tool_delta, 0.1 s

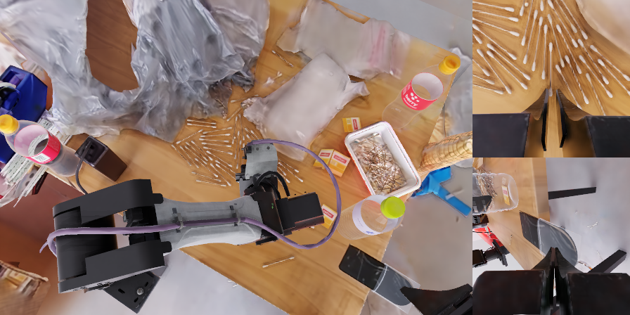R 354 736 -44, -39 57 73, 50 79 -35, 0. L 42 739 184, -6 65 76, 100 -1 9, 10. Camera 758, 0 95 31, 100 0 0

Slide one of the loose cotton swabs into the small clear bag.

R502506500497500497500 L498497500501499501490
